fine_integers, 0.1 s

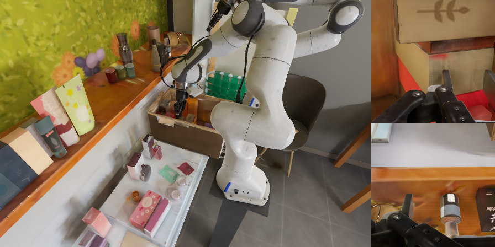R 353 -362 590, 51 -2 -86, 1 100 -1, 88. L 385 28 209, -1 38 -93, -1 93 38, 35. Camera 15 787 932, 29 -67 -68, -92 -39 0
35320,-36151,59032,44,26097,-221,8760,38536,2773,20920,128,-30770,-6039,3479

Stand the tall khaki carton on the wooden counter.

35320,-36152,59035,44,26097,-221,8760,38221,2344,19505,149,-30762,-5999,3486
